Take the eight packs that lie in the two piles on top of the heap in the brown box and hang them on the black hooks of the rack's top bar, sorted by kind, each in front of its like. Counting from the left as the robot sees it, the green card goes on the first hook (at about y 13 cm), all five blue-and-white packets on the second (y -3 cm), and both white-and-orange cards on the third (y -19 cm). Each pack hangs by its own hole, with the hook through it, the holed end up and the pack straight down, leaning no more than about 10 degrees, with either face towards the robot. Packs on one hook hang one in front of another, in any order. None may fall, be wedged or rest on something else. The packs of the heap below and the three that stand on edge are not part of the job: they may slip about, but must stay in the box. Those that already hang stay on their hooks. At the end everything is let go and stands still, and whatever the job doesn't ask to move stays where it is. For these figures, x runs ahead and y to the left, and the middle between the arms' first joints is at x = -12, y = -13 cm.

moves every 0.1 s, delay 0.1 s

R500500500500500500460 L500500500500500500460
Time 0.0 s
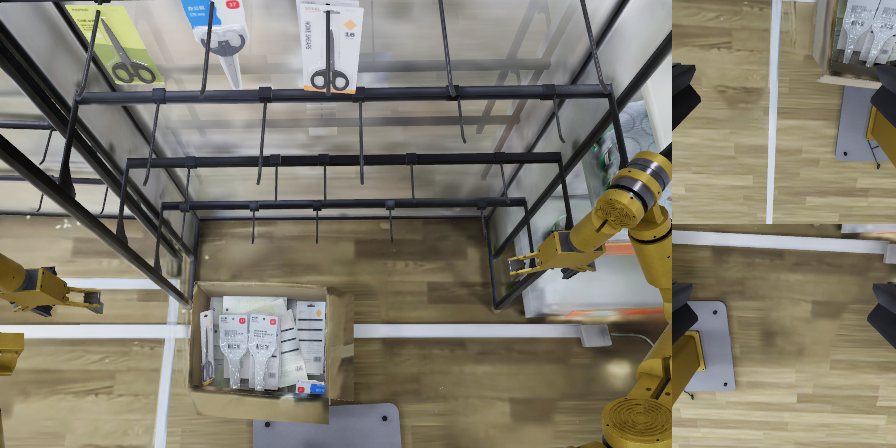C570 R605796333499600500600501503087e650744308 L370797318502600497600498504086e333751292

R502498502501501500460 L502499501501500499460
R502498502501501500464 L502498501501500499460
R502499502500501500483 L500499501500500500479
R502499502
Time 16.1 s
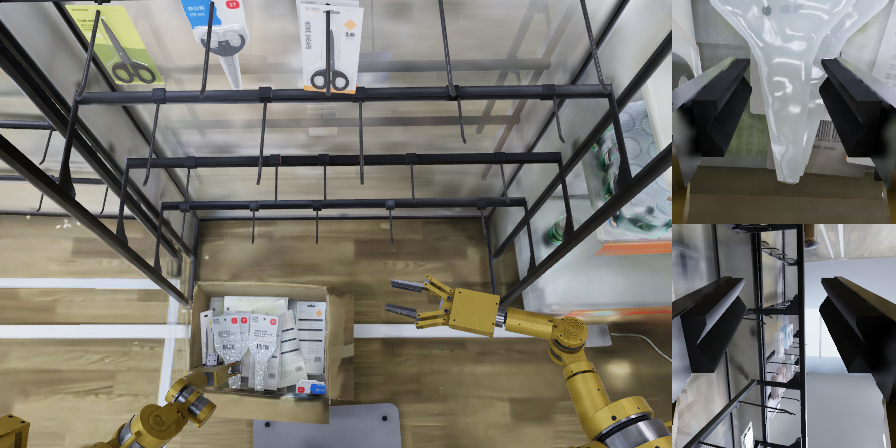C570 R531822331406521526473497404044e633788242 L422941308514595527599486501041e401792249

L500502501
hold
L500500500
L500500500
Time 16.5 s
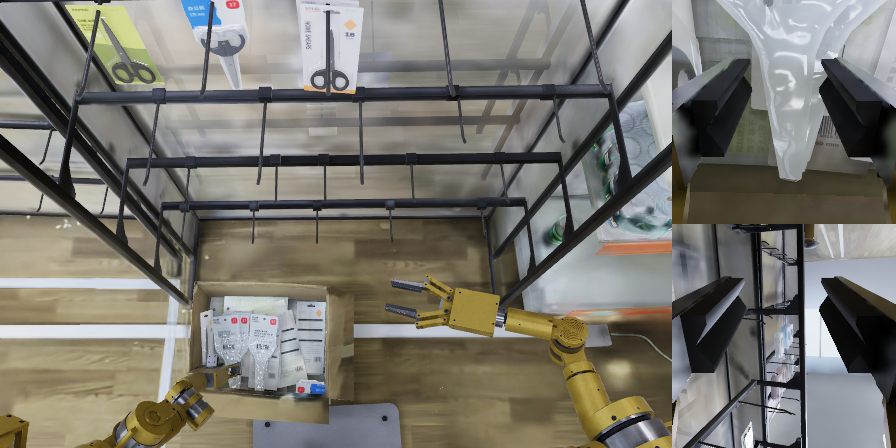C570 R531822331406521526473497404044e633788242 L422942308514595526599485501041e400792250

L500499499
hold
hold
L500499500500500500479
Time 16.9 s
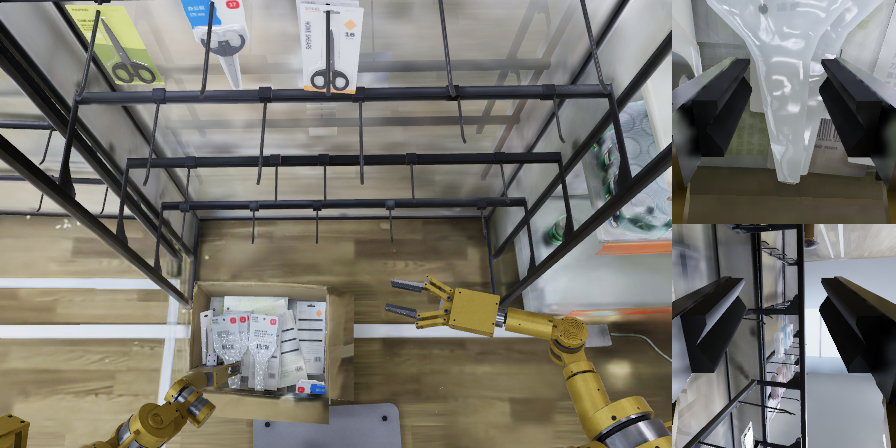C570 R531822331406521526473497404044e633788242 L423941308514595527599485501037e401792249

L500499500500500500479
L500499501500500500487
L500500500500500500490
L500499500500500500490
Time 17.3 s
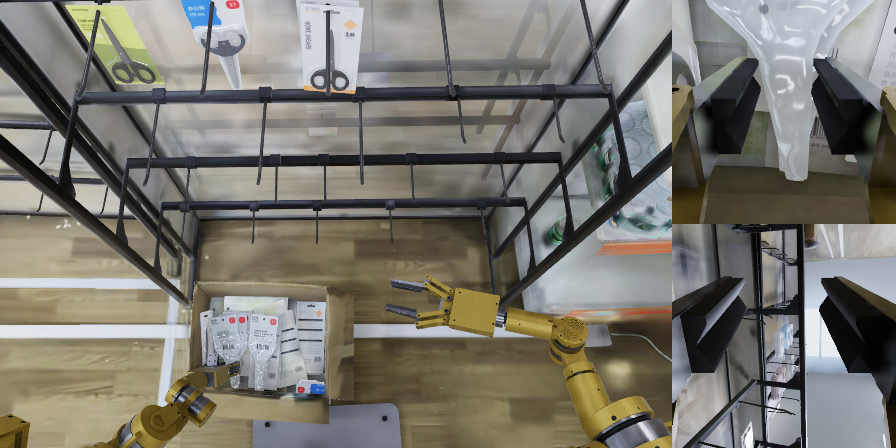C570 R531822331406521526473497404044e633788242 L423941308514595527599485501030e402791249

L499499500500500500491
hold
hold
hold
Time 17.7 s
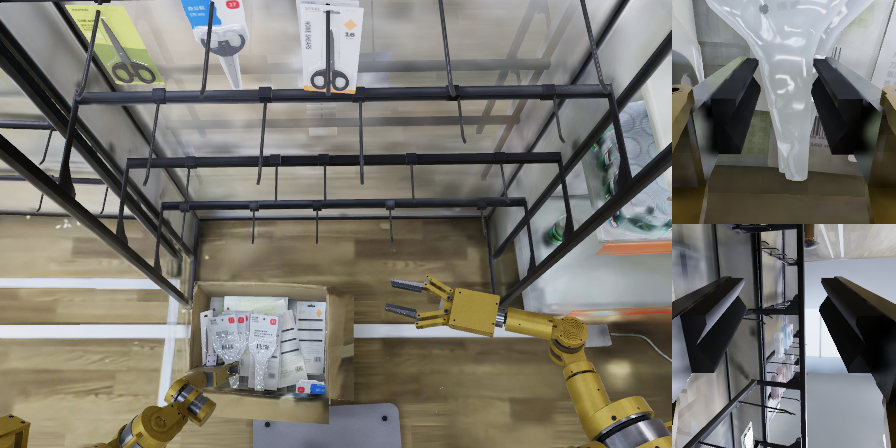C570 R531822331406521526473497404044e633788242 L422941308514595527599485501030e402791249

hold
hold
hold
L500499500
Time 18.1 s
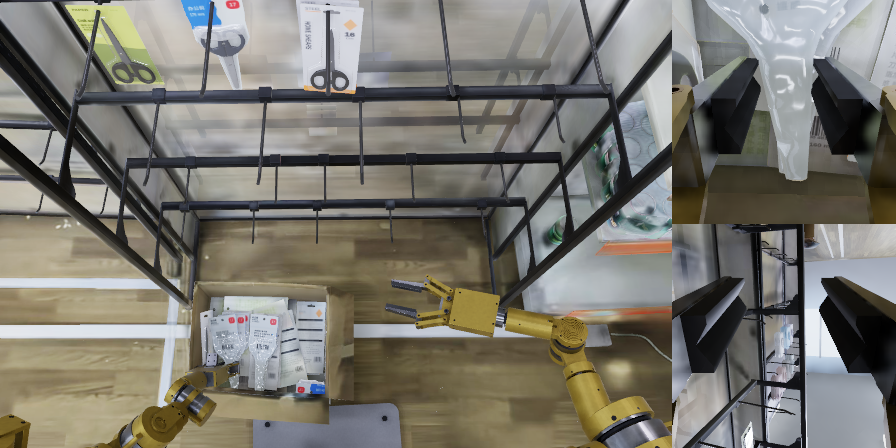C570 R531822331406521526473497404044e633788242 L422940308514595527599485501030e402791248

L500498501
L501497501
L501494501
L502492501
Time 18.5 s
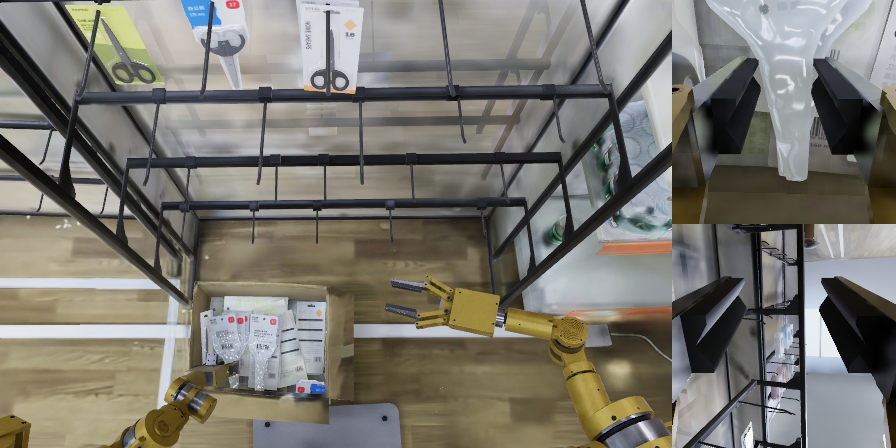C570 R531822331406521526473497404044e633788242 L422939309514595526599485500030e404791246

L504487502
L504484501
L506480502
L506477502
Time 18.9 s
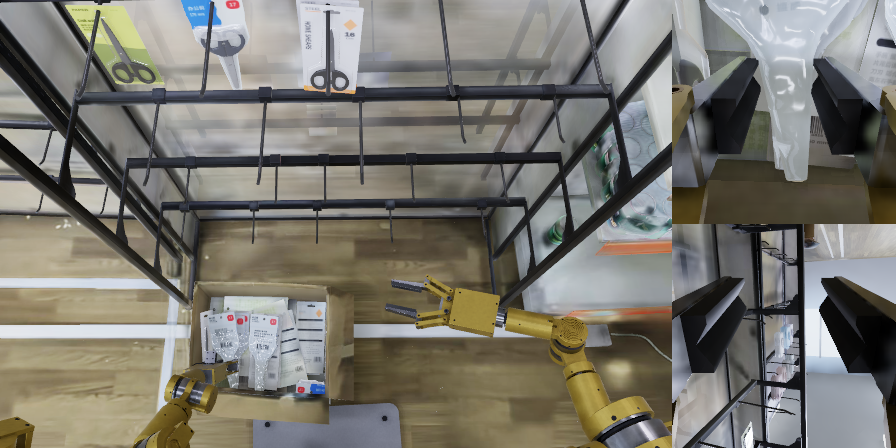C570 R531822331406521526473497404044e633788242 L422933309514596526599486501030e408790240

L507473503
L506471503
L507468502
L507465503
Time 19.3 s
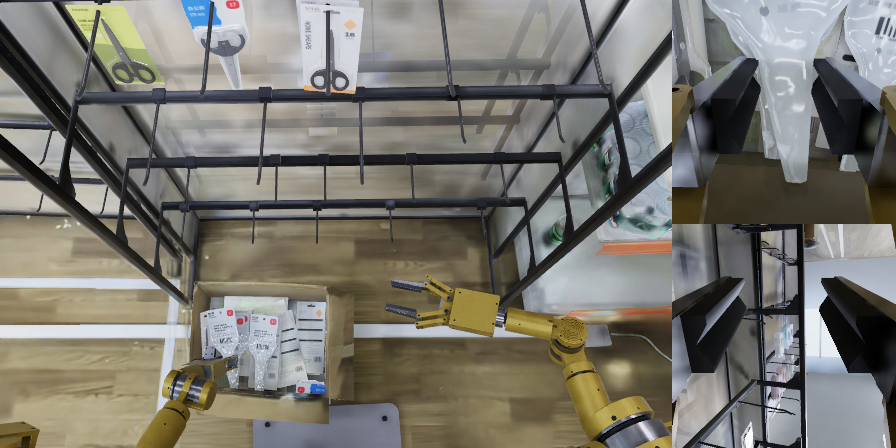C570 R531822331406521526473497404044e633788242 L424919311513596526599486501030e407789231

L507464503
L507463504
L506478502
L505493501
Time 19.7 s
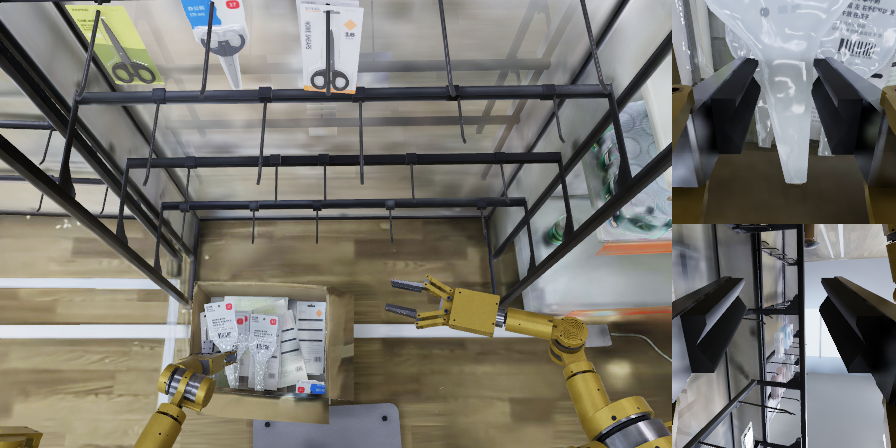C570 R531822331406521526473497404044e633788242 L426908313513595527599486500030e405789226

L503500499
L503499500
L503499499
L503500500
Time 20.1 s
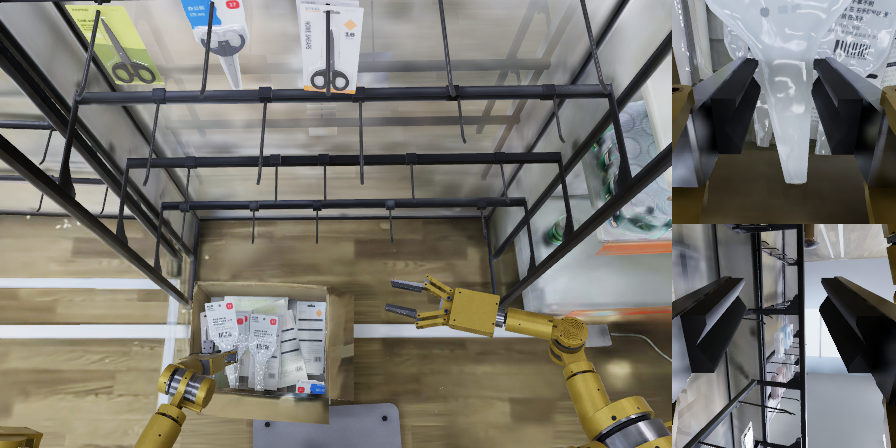C570 R531822331406521526473497404044e633788242 L426908312513595527599486501030e405789226

hold
hold
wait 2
R498504505498501501500e495502502
R491517516492506502500e480507504
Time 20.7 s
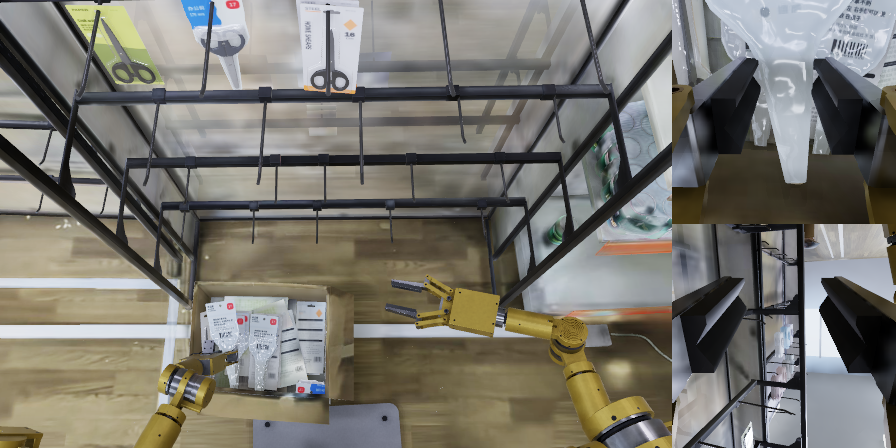C570 R531823332406521527472496404044e629789243 L426908312514595527599486501030e405789225

R478531527485511504500e460512508
R459541529478512507500e442513513
R437542521473511510500e430510519
R417534508471508511500e424504520
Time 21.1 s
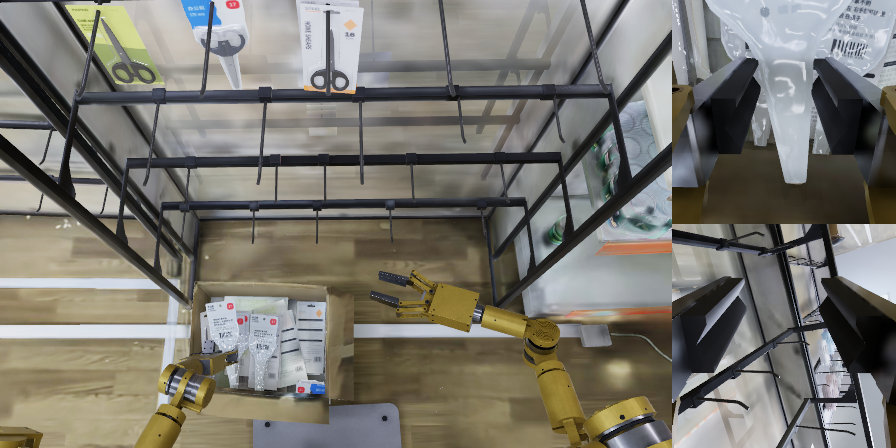C570 R517841343409523536458465416044e611792247 L426908312514595527599486501030e405789225

R402523491472503511500e424497521
R400508481476500511500e432491520
R414497476481498509500e447489515
R443493482489497506500e467491510
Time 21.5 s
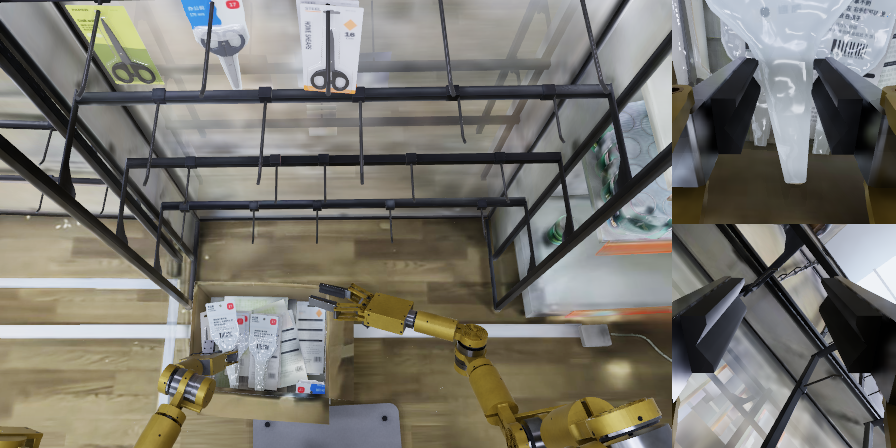C570 R480848336407522529465432436044e587791254 L426908312514595527599486501030e405789225

R476494493496498503500e486496505
R494497499
hold
hold
